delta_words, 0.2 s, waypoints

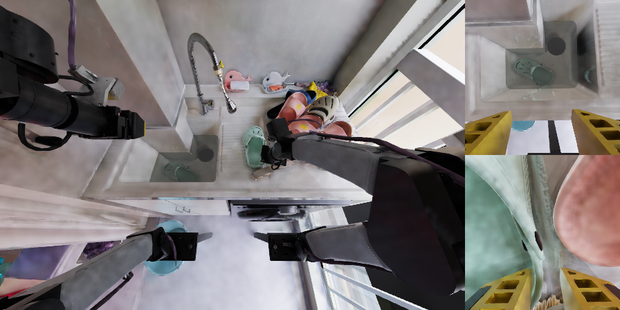R 157 524 274, -3 95 32, 98 10 -18, 24. L -271 262 220, -1 89 45, 100 0 1, 56. Camera 556, 0 87 49, 100 0 0

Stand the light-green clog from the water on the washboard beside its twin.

R right 4 up 58 near 15 tipaway 3 cw 2 open 3 L right 5 down 62 away 11 tipaway 2 ccw 10 tipright 1 close 11
